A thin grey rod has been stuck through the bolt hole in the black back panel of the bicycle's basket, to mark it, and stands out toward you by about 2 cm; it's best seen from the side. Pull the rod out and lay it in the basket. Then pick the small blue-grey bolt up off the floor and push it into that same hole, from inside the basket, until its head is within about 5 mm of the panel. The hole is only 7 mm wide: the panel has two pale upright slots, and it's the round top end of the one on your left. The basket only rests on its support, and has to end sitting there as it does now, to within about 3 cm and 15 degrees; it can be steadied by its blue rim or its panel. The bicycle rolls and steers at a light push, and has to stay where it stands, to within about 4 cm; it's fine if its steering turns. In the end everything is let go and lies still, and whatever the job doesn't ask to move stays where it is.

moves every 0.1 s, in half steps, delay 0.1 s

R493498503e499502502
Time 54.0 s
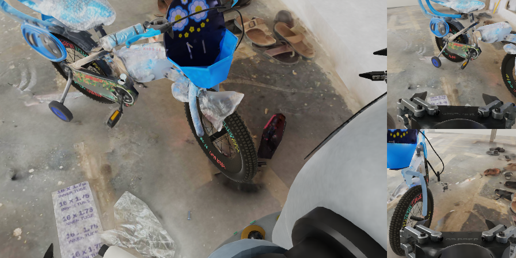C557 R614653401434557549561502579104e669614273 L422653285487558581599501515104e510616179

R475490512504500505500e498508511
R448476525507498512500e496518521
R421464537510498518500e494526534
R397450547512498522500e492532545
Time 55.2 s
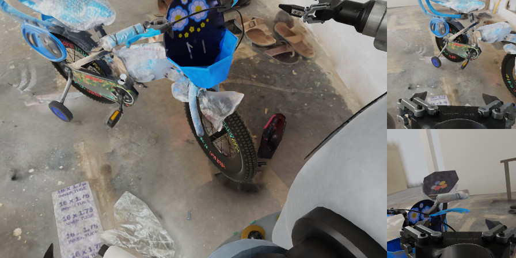C557 R551613421415509553553520582104e660630306 L422653285487558581599501515104e510616179

R347384467496486524500e467504617
R354396452492486519500e467494617
R362414441490486512500e467484617
R374434430489484502500e468472615
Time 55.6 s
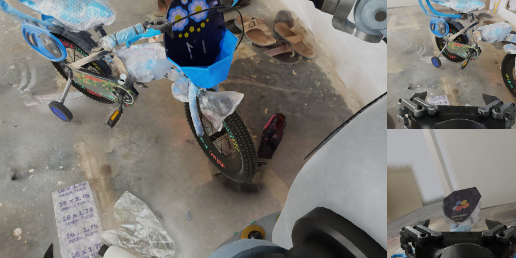C557 R522592415411498546543533584104e654631330 L422653285487558581599501515104e510616179

R388458422489486495500e469462609
R405482419489488488500e473452604
R422506415489488481500e475442596
R443526422491492473500e480436589
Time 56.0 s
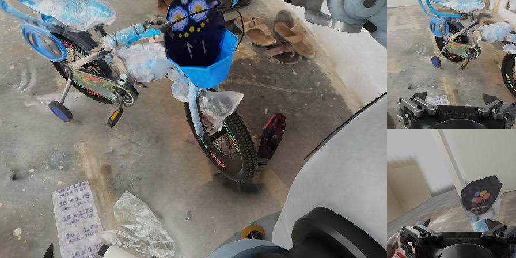C557 R501587401408507539538540583104e648623351 L422653285487558581599501515104e510616179

R465544429495496468500e483430580
R487558439497498465500e488428569
R506568451498500463500e492426559
R526572464499504461500e493428551
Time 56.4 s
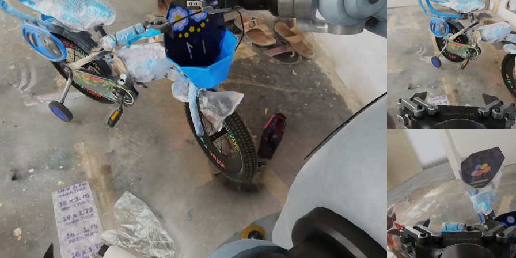C557 R495598389412531536546535582104e645609367 L422653285487558581599501515104e510616179

R541572477502506461500e496430543
R553568485504508462500e499432535
R561562494504508462500e500438529
R565552499506508466500e503444521
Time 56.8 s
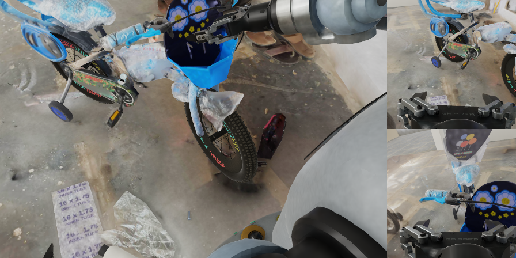C557 R505613385427555541559520578104e644596375 L422653285487558581599501515104e510616179

R563542506505508470500e505452515
R558536502505508474500e505460510
R551524507506506480500e505468508
R538518504503504485500e504476505
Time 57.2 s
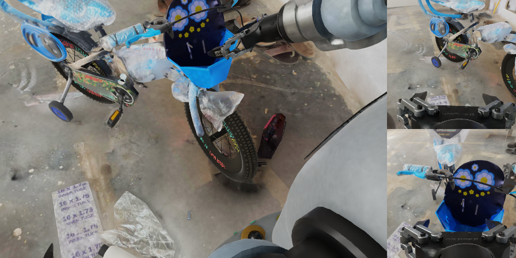C557 R517622386442567547566505575104e645587378 L422653285487558581599501515104e510616179

R522508503501502491500e502486504
R507502500e499494502
hold
hold
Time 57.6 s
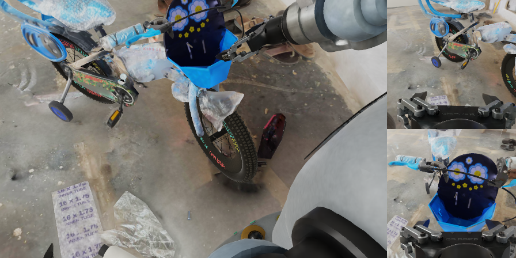C557 R521624386446570548567501574104e644584379 L422653285487558581599501515104e510616179

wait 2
R478510515501514498460
R453518529499526497460
R452518519497518501460e412500536
R458520528498518499460e428482529
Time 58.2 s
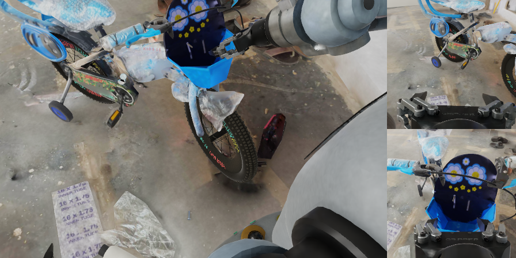C557 R515626389452570553575500567069e633587383 L422653285487558581599501515104e510616179

R455524540499524497460
R461520527498518499468
R471524536501512498483e456462516
R469534540500510500494e459476511
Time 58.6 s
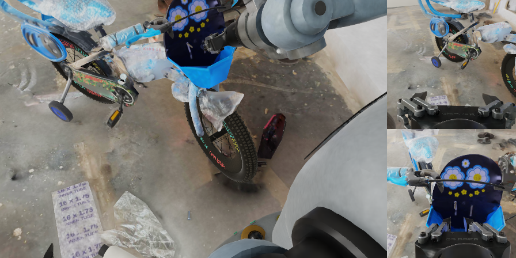C557 R508630394460571558582501557023e619581388 L422653285487558581599501515104e510616179

R479524532501508498500
R484522528501508498500
R479524525500506500500e472480506
R481530526500506500500e474472507
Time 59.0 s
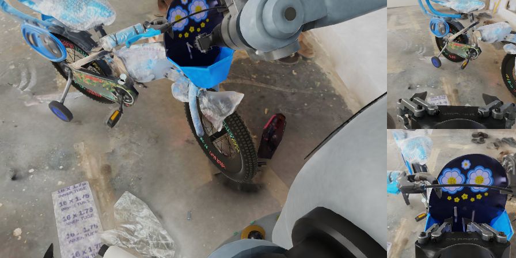C557 R503635400463571560585500552020e613579390 L422653285487558581599501515104e510616179

R489514521
R492512516
R490512515e488476504
R491514513e487470506
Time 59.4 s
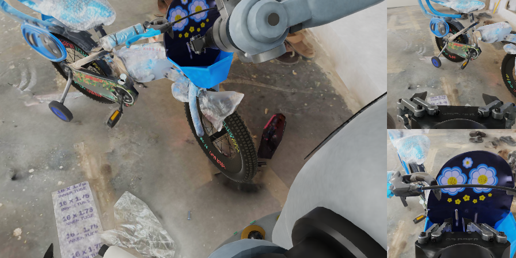C557 R501639403464571561586500551020e610575391 L422653285487558581599501515104e510616179

R495506511
R496506507
R496508507
R495510508e488472504
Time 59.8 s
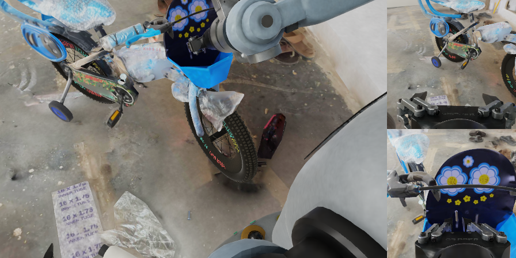C557 R500640405464571561586500550020e609572391 L422653285487558581599501515104e510616179

R495512508e486466503
R495504511
R496504507
R496502502
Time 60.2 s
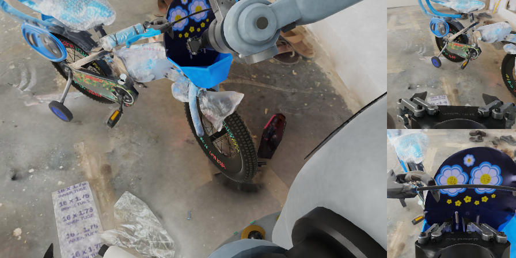C557 R499642406464571561586500550020e607568391 L422653285487558581599501515104e510616179

hold
hold
hold
R500502500500502500481
R500502500500502500481
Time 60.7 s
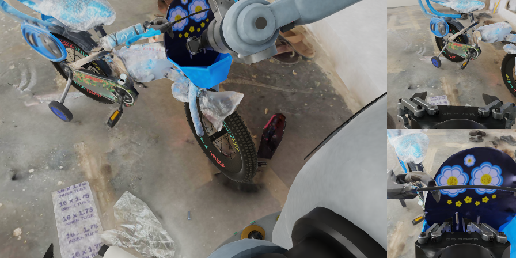C557 R499642407465570561586500550015e607568391 L422653285487558581599501515104e510616179

R500502500500500500490
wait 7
R503498495
R507494490
R511490479
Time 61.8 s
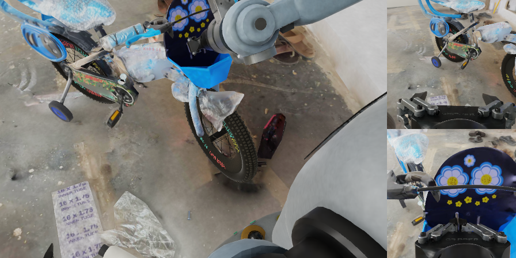C557 R499642406465570562587500550004e607568391 L422653285487558581599501515104e510616179

R515488469e499466502
R516488465e497458501
R515486467
R515490469495496497498
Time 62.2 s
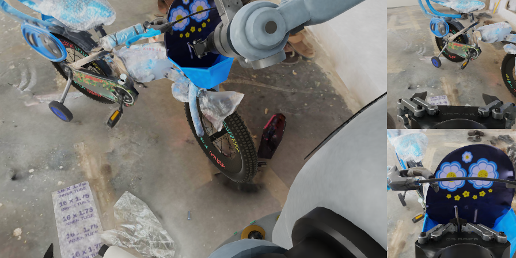C557 R502640402465571562587500549004e607563392 L422653285487558581599501515104e510616179

R515494474490494493498
R516498482482490488498e519452496
R514500485474488485498e522444495
R512490503477490485498
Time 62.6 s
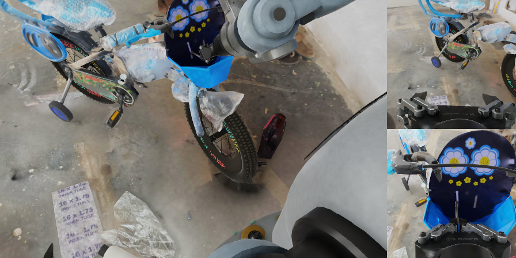C557 R506641395468580551584499555004e610558391 L422653285487558581599501515104e510616179

R511494505477490485498
R508504505477490485498
R511512509478490486498
R510522511480494487498
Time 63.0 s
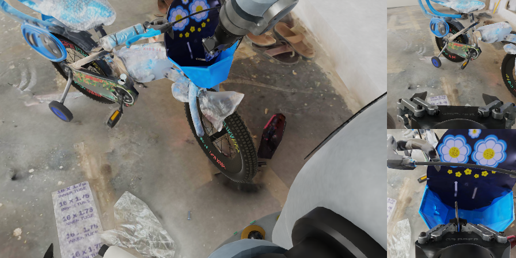C557 R510643394475591532579500562004e613553390 L422653285487558581599501515104e510616179

R506522513486496488498
R503524509489496491498
R502516504493498496498
R502512504495500497498
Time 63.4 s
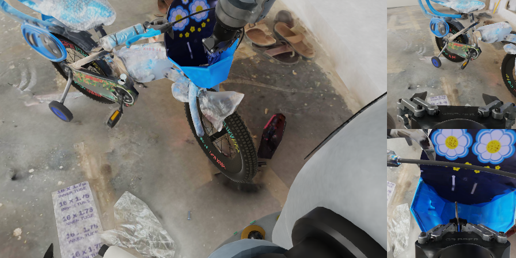C557 R512648396481596522576500565004e612554391 L422653285487558581599501515104e510616179

R500512500493498496498
R501512503493498496498
R501510503495498497498
R501510503496498495498
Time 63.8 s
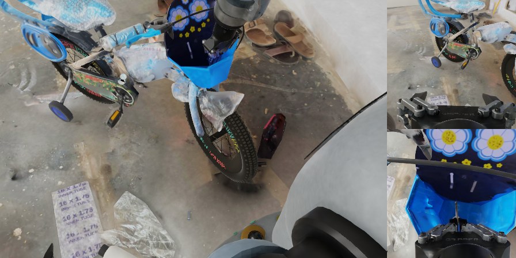C557 R513651396484597517576501565004e611555391 L422653285487558581599501515104e510616179

R500510500496498495498
R499510502495498497498
R499506502
hold
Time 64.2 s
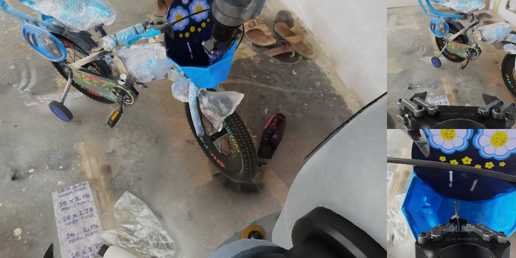C557 R513653396487598514575501566004e610555391 L422653285487558581599501515104e510616179

hold
hold
hold
hold
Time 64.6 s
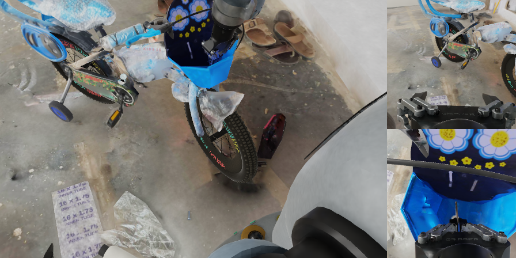C557 R513653396487598514575501566004e610555391 L422653285487558581599501515104e510616179

hold
R500500500500500500523 L520522510494502498460
R500500500500500500523 L538542522488502500460
R500500500500500500518 L551550531487504498460
R500500500500500500505 L536532521492502497460
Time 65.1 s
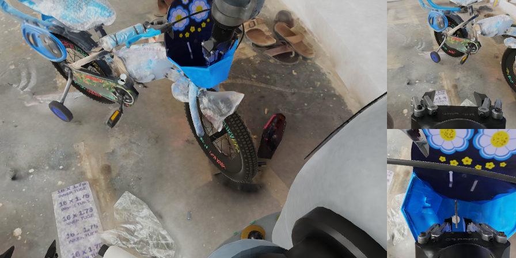C557 R513653396487598514575501566023e610555391 L426658288487562577599502514069e510615179

R501474498503498502500 L536532519492502497460
R499446497507496504500 L541544522489502498470e493484488
R499430497507494507500 L554552531488504497485e486482488
R499454497506496506500 L537534520491504499495
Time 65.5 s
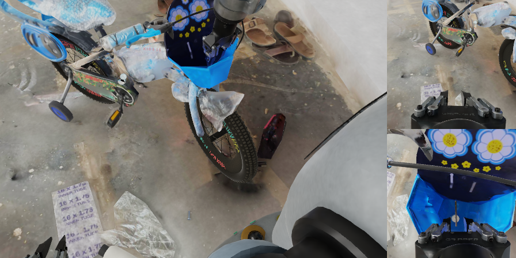C557 R513647396485598516574500568025e612552390 L433666292489567573599502514024e510614178

R502456494506496506500 L537532520491504499500
R502446489507494504500e520464492 L541542522488504500500
R502432489507494507500e524456489 L553548532488506497500
R503458492507496504500 L534530525492504497500e477494499
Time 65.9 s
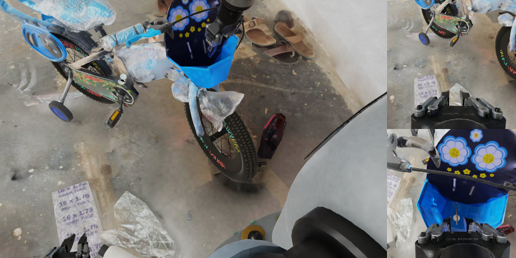C557 R513636395480596519571501570025e616547389 L441675295491573567599502511021e508614178

R508474474505494503500 L532528524494502498500e474494500
R509474453503490502500 L541542522488502500500
R510466444502486504500 L555552529485504497500
R506476466502490504500 L534528525494504498500
